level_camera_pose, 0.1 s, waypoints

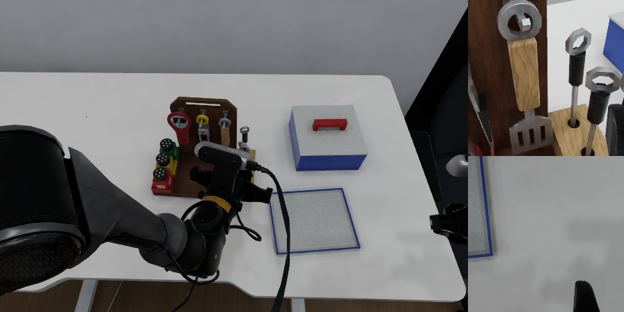R 347 476 189, 1 94 33, 100 0 -3, 36. L 16 501 327, 32 34 89, 94 -1 -33, 10. Camera 634, 0 83 56, 100 0 0
R587619297501594533600500497036 L504625332532534589594499467010

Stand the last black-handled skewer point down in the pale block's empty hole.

R587619297501594533600500497037 L504630332532534589594500466000
